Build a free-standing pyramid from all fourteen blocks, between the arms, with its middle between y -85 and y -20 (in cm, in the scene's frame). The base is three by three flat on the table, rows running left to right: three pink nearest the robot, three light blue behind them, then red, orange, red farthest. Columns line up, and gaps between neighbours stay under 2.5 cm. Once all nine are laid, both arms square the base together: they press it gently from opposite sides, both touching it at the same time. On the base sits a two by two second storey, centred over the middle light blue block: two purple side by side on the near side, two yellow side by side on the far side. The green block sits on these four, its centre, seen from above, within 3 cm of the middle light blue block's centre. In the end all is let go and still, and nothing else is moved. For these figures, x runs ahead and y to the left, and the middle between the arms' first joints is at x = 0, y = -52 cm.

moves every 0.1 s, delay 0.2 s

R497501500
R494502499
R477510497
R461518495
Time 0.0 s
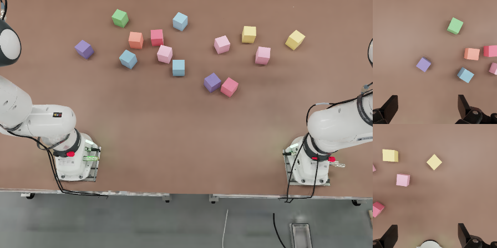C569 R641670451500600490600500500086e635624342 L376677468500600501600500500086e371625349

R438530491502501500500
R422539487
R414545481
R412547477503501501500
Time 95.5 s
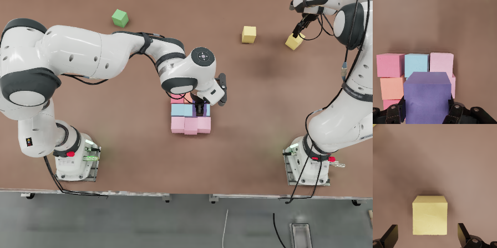C569 R644771478501600499571500571085e630641378 L511749363500600500499500400054e405631340

R502534504 L502538501
R501535505 L504544502
R500528506502501502500 L506543503
R499520506502501502500 L507540503
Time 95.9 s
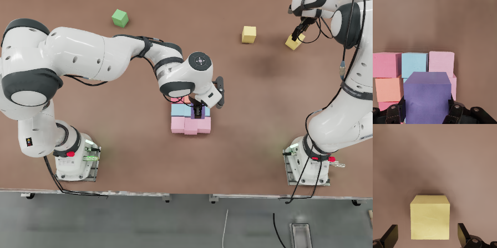C569 R645777477502600498571500571085e629643380 L509755362500600500499500400054e406632340

R499511507503501502460 L507532503
R499505507503501503460 L507525503
R498502507503501503460 L506517503
R498502505502501503472 L506511503
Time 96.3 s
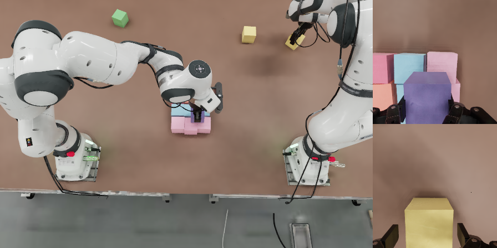C569 R645783477503600498571500571076e629646383 L509765362500600500499500400054e410634341

R498493502502501503484 L506508504500500500515
R498485500502501503484 L506506504500500500515
R495457498502501503484 L505506503500500500515
R492431495502500503490 L505505503500500500507
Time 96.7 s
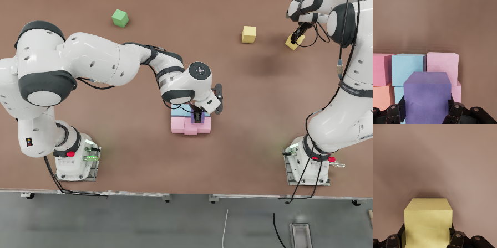C569 R645783477502600498571499571056e629645382 L510767362500600500499500400057e412635341

R477407483501498502490 L502496503
R463393471501495501490 L500488502
R443397456501492501490 L499464502
R428408443501490501490 L498442503
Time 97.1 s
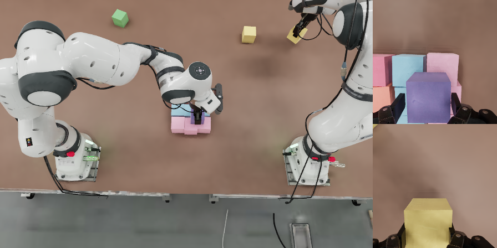C569 R642767478501600499570500571056e630640375 L510767362501600500499500400069e411635341

R421440434501488501490 L486444510499498502500
R419468431501487501490 L476454517499496501500
R420491431500487501490 L451475535499491501518
R423502433500487500490 L428492549498487501518
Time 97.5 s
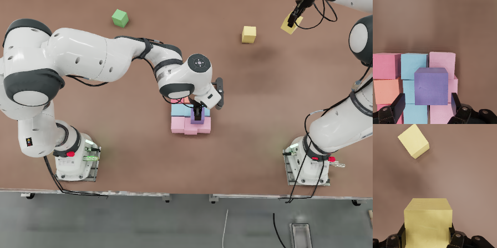C569 R621740466500600500563500578056e629628356 L509754363501600501500501400069e405631340

R424504436501487500490 L405502560498483502517
R424502439502487500490 L394502565498481501505
R424499440503487501490 L390499565499482499500
R424497440503487501490 L389496565499482498500
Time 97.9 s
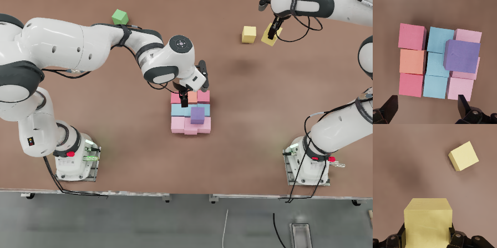C569 R594739448501600497551502586056e628625344 L490750378499600501514501401086e392627340

R424497441503487501490 L389495563500483498500
R424497441503487501490 L391495563500483498500
R424497443503488502490 L393497564500483498500
R423498444502488502490 L395499565500483498500e473499489
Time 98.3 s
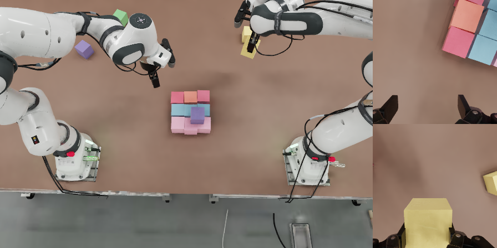C569 R569739431502600498539501592056e626624339 L457751400498600500534501406086e376624339

R423498445502488502490 L396503566500483498500e485500496
R421498446501488502490 L396507568501482498500
R417499448501487502490 L395510570501482499500
R415501450500487502490 L395512571501482500500
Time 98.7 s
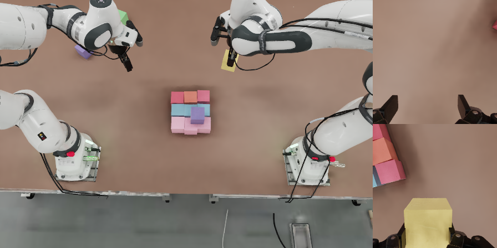C569 R545739413502600499527500596056e622624336 L425752420499600499553500415086e366624337

R413504452499487501490 L395515575500483501500
R412505453499488500490 L394516580500483502500
R417506456499488500490 L401517580499483502500
R421506459499489500490 L409519579499484502500
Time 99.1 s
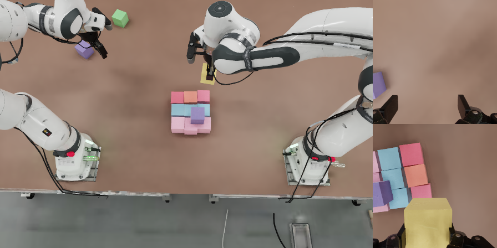C569 R521737396500600501514499599055e616625337 L392754438502600501569499427086e365624341

R439508470499492500490 L432521565499488502500
R455509480499494499490 L451522553499492502500
R474516492499497499490 L475525537499496501500
R486521499 L489527527
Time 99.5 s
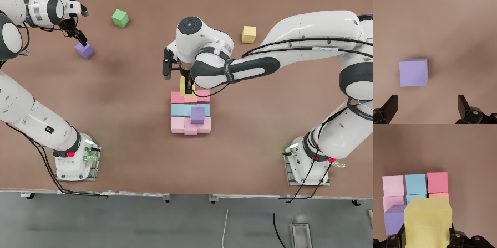C569 R500739383500600501503499600055e606629342 L366758455501600501580500440086e371627354

R492525502 L496528520
R494527502 L498528516
R493523502 L498523515
R494518502e494506510 L497519514
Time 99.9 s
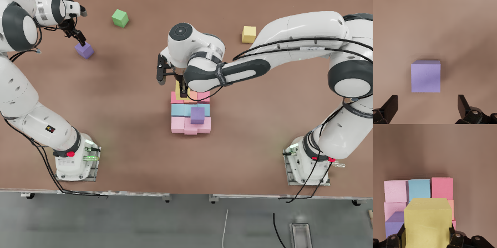C569 R497744382502600500501500600055e601632345 L362765460499600500581500442086e375630363

R495512501e497504508 L497512514
R496506501 L498507514
R496503501 L498504514
R496502501 L498503514
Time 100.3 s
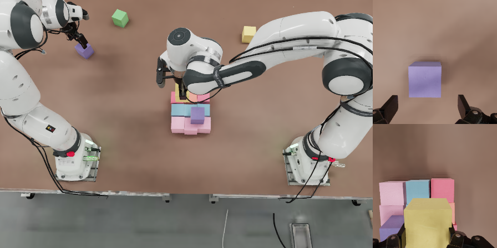C569 R496749382502600500501500600055e599634347 L362769460499600499581501442086e377632367

R496502501 L498503514
R496502500 L499503514
R497503500 L498504513
R499503500 L499504509
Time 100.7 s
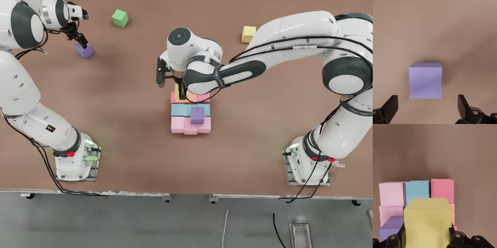C569 R496749382502600500501500600055e599634347 L362769460499600500581500442086e377632367

R500503500 L500504506
R501502500 L501503504
R501502500 L501502504
L500501504
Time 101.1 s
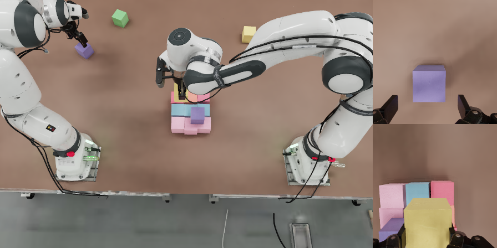C569 R495749382500600500501500600055e599634348 L362770462500600500581500442086e378633369

L500501504
L500501504
L500502503
L500502503
L500502503
L500501502
L501501502
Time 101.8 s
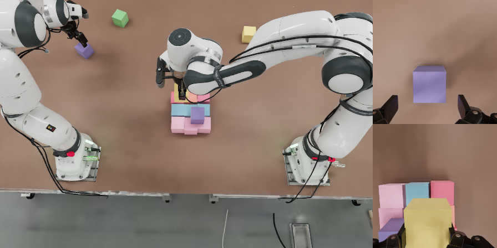C569 R495749382500600500501500600055e599634348 L362770463500600500581500442086e378633369

L501501502
L501501502
L501501502
hold
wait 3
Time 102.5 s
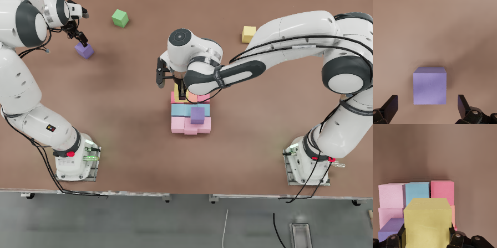C569 R495749382500600500501500600055e599634348 L362770463500600500581500441086e378633369

hold
hold
hold
R503504501 L500504500
R506508501 L501509501
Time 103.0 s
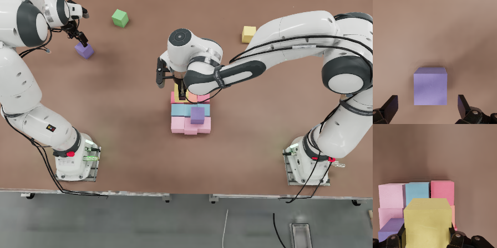C569 R495749382500600500501500600055e599634348 L362771464500600500581500441086e379633370

R506519501 L500519501
R505528501 L499528502
R502535501 L498532503
R500539500 L497533504
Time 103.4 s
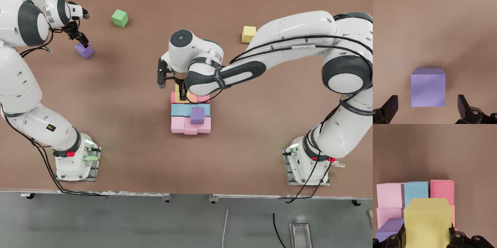C569 R496752382500600500501500600055e599634348 L363773463502600499581498441086e379634371

R499537501 L497525504
R499534502 L497518504
R499526503 L497509505502500502460
R499519502 L498503504502500501460
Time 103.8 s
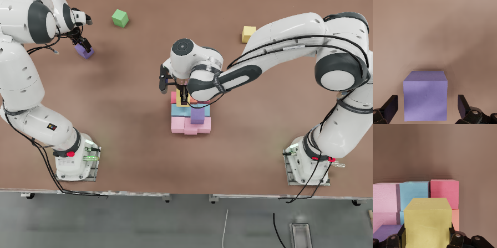C569 R496762382500600500501500600055e596637351 L363782463501600498581498441086e381638377

R499511502 L498500504502500501460
R500506501 L498499503502500501470
R500502501501500500514 L499490500502500501486
R500502501501500500514 L499482497502500501487
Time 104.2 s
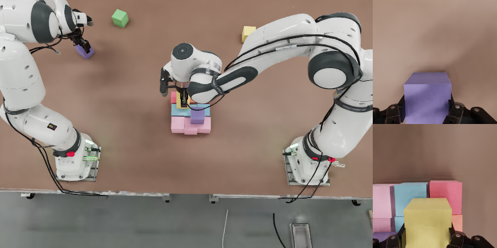C569 R496768382500600499501501600055e594639353 L362783463501600498581498441054e382639378

R500501501501500500514 L502455495502501501487
R501501501501500499506 L505428491501501501487
R503492500 L522404478501504501490
R506483499 L538390467501506500490
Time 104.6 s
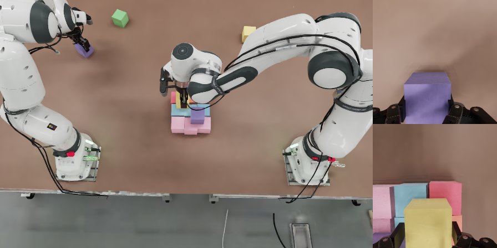C569 R496768382500600499501501600069e594639353 L362780464500600499581499441054e381637375

R506460499 L559395450501510499490
R507438500 L572406436502513498490
R512440507 L579439427502515499490
R518450513 L580466424502516499490
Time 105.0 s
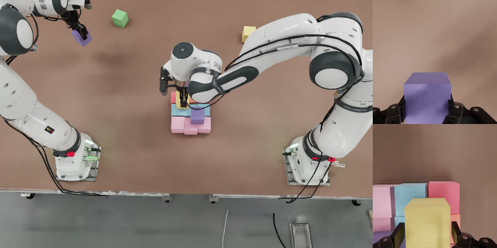C569 R496764383500600500501500600069e595638352 L373751460499600498576499435054e373628356

R532471531498500500517 L579489424502516501490
R544488546497500500517 L576500426502516502490
R556497560496500499515 L574503429503516502490
R563499567496500499500 L573501432503517502490e487502468
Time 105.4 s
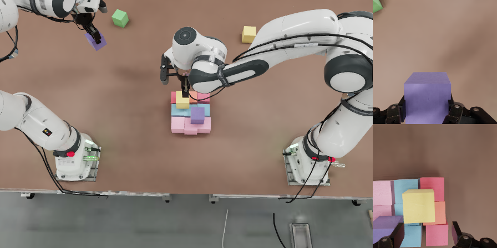C569 R500750389500600503503497600076e601633349 L398738440502600497564496423054e363624337

R564497568497500500500 L572499434504516502490e490502472
R563495567 L573498434504516501490
R562494564498500502500 L576498434503515499490
R560493563498500502500 L577498433503515498490
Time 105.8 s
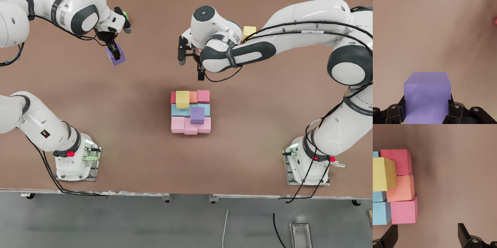C569 R518752412502600502504498600085e607632352 L422739420499600497548498412054e362624331

R560495563498500503500 L576498435503514498490
R558496564498500503500 L576499436503514498490
R557500566498500503500 L577500438502514498490
R555503567497499503500 L579501441502514498490
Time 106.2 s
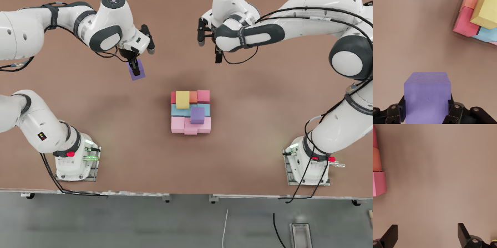C569 R538752434503600502506498600085e612632356 L446738400499600498531499405054e364623329

R551508570497499503500 L582502444501514499490
R548514573497499503500 L585503446501514499490
R547518575497500503500 L582504450501513500490
R547520577497500503500 L579505453501512500490
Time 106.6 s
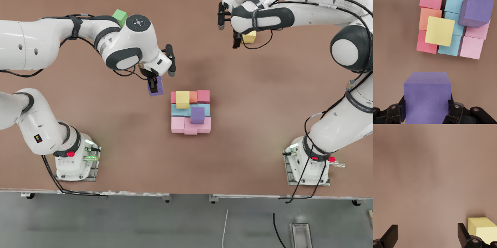C569 R559752454502600503508497600085e616633361 L467737380500600499514499401054e370623330

R543519573497499503500 L561507466500508500490
R540518569497499502500 L545509477500505500490
R527516553496499502500 L526515490
R515515538496498502500 L513519498
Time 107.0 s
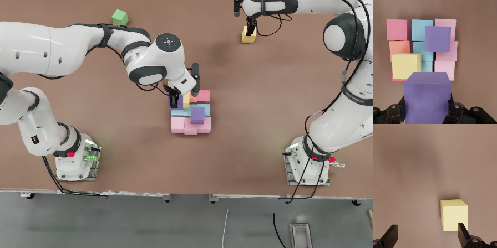C569 R577757475502600503510497599085e618639372 L488738365500600499500499400054e382624334

R502518521496498502500 L506523501
R495521510497497503500 L504525501502498499490
R493523503497497502500 L502521501503498499490
R493525501498497503500 L500518501503498499490
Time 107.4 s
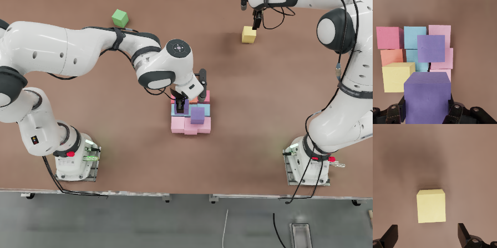C569 R585762486502600502511498599085e619646381 L492744363499600497498497400054e388625336

R493520502498498503500 L499511501503498498490
R493516502499498502500 L499506501504498498490
R494509502499498502500 L498503501504498498490
R494503503499498502500 L497502501504498499490
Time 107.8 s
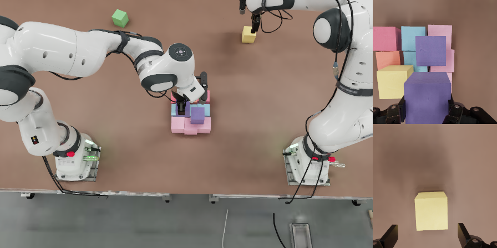C569 R584769486502600501511499599085e618649384 L493748363499600497498497400053e391626338

R494500502499498502500 L497502501504499499490
R494499502499498502500 L497502501503499499490
R494499502499498502500 L497502501503499499490
R494500502499498502500 L497502501504499499490
R494499502499498502500 L497502501504499499490
R495500502 L497502501503499499490
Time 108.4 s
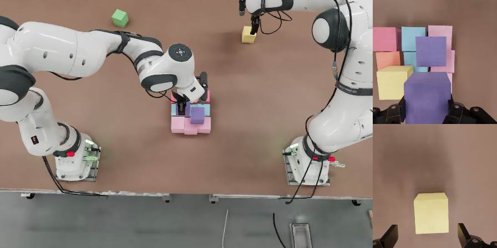C569 R584771486502600501511499599085e618649385 L493749363499600497498497400053e391626338

R496500501 L497502501504499499490
R496501501 L497502501504499499490
R496501501 L497502501503499499490
R496501501 L497502501503499499490
R496501501 L497502501503499499490
R496501501 L497502501504499499490
R497501501 L497502501503499499490
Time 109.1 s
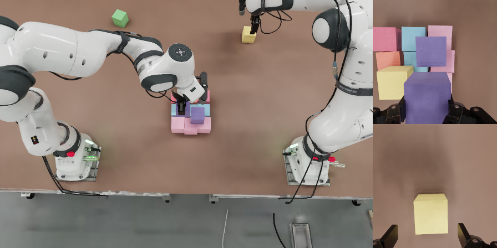C569 R584771487501600501510499599085e618650385 L493749363499600497498497400053e391626338

R498501501 L497501501503499499490
L497501501503499499490
L498500501503499499490
L497500501503499499490
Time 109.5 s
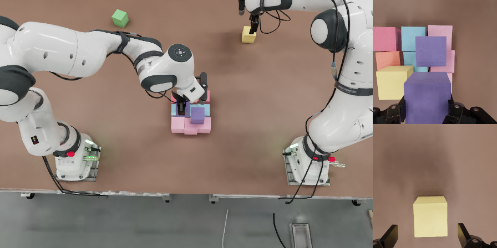C569 R583771487500600500509500600085e617650385 L493749363499600497498497400053e391626338

R502499499 L497500501503499499490
R502499499 L497500501503499499490
L497500501503499499490
L497500501503499499490
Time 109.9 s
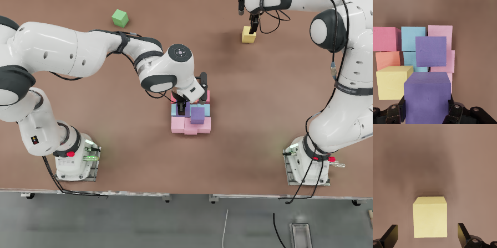C569 R583771487500600500509500600085e617650385 L493749363499600497498497400054e391626338

L497500501503499499490
L497499502503499500490
L497497503
L497496503
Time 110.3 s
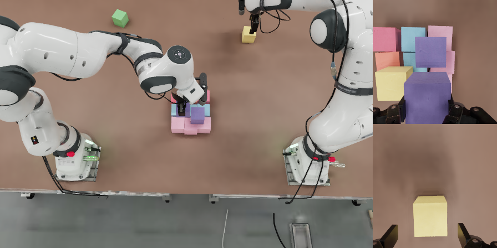C569 R583771487500600500509500600085e617650385 L493750363500600498499498400053e392626338

L497496503
L497496503
R501505501 L495496503
R503510504 L494496502502501500490
R503520504 L495501501
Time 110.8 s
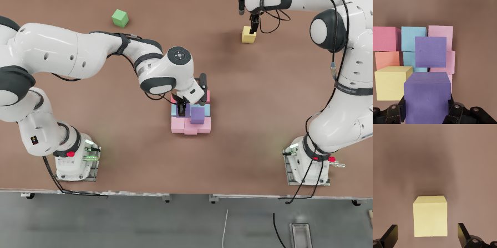C569 R583771487500600500509500600085e617650385 L493750363500600498500498400053e392626338

R502529504 L495506501
R501532505 L497516501
R499533506 L499525502
R499525506 L501534502
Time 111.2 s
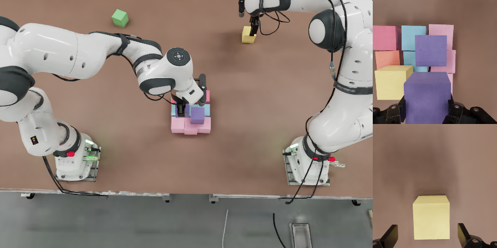C569 R584775486501600498509501600085e617652387 L493751363500600499499499400053e392626338

R499517507 L504541502
R500509507502499501460 L505541502
R500503506502499500460 L506539502
R500501506502499500460 L506531503
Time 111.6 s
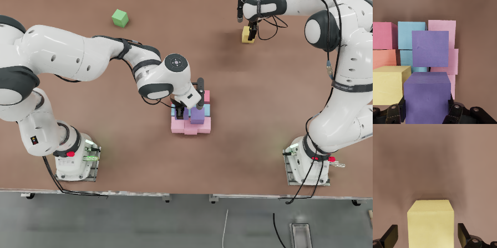C569 R584783486500600498509502600085e616656389 L492758362501600500499500400053e394627339

R500500505502499500472 L506524503
R501492502502499500487 L505515503
R502484499502500500486 L505508503
R500457496502500500486 L504504503501500500515
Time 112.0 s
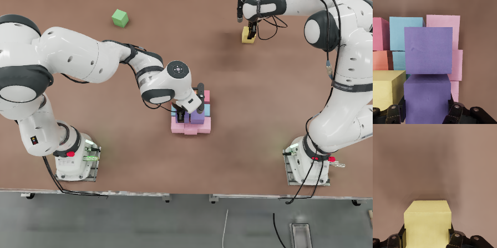C569 R583783487500600498508502600054e616656389 L492767362500600499499499400053e400629341

R499430492 L504502503501500500515
R489407475 L504502503500500500515
R479393459 L504501502500500500508
R465398437500499500490 L501492502
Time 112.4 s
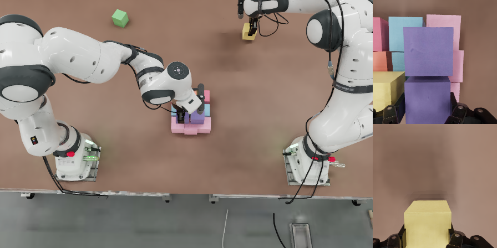C569 R583778488500600499508501600054e617654388 L492768363500600500499500400061e400630341

R458409420 L499484501
R455441409 L498460502
R456468406501501499490 L497438502
R459490406 L490439513500501501500
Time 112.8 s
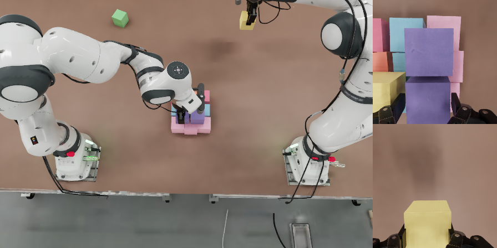C569 R571744475499600499504501600054e617639371 L493767363501600500499500400069e399629341

R461502408 L485449523499502501500
R461504412502502499490 L469470548498505501517
R460502414503502500490 L456488571497506501517
R459499415503502500490 L443498590497508501517
